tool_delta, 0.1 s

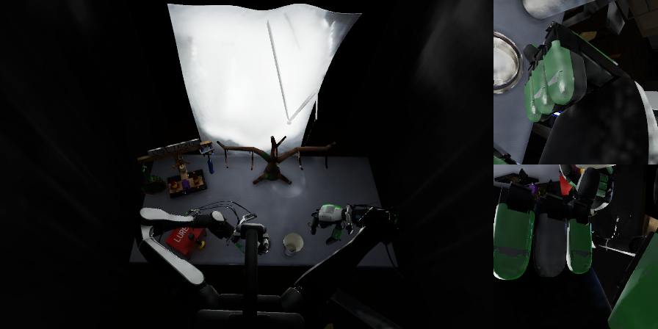R 304 1134 400, -53 48 -70, 76 -8 -64, 51, tips 37 111 70, 42 35 76, 23 75 5, 37 73 -8, 46 76 -27. L 54 1225 428, 38 85 36, 64 3 -76, 69, tips 16 -120 84, 20 -25 87, 17 -74 18, 35 -74 8, 51 -73 -3. Camera 1291, 0 83 56, 100 0 0

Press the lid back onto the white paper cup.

R500500500500500500506t500500500i500501500 L499509505498499503507t500500500i500500500m500500500
